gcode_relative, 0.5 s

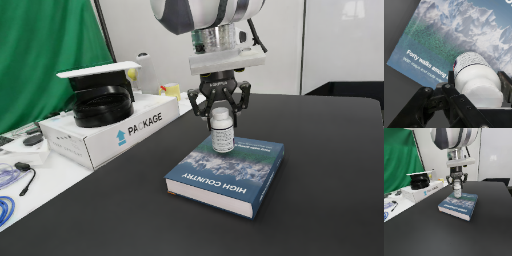R 567 -25 125, 0 -2 -100, 81 58 -1, 56. Camera 316 429 354, 55 -73 -40, -83 -55 -13

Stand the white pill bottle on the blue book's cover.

G91 G1 X0.3 Y16.7 Z0.0 A0.0 B0.0 C0.0 S16.7
